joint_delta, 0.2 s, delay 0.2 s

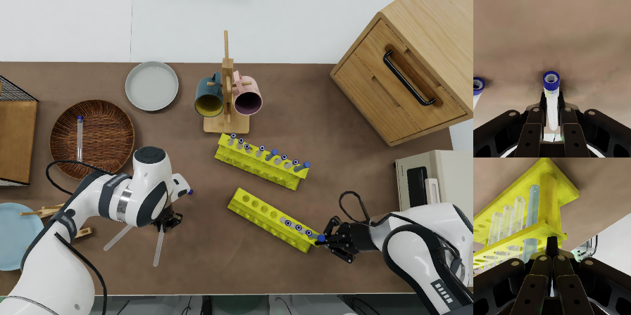R joints 1 -16 0 -150 42 111 50, 342 -224 104, -22 62 -75, -94 -33 1, 0. L joints -3 16 -17 -123 -1 104 -7, 380 255 15, -56 11 -82, -19 -98 0, 15. Camera 464 36 897, 16 -3 -99, -1 -100 2

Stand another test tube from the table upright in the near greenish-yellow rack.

R501503502486499515488499 L500470494503488485499485
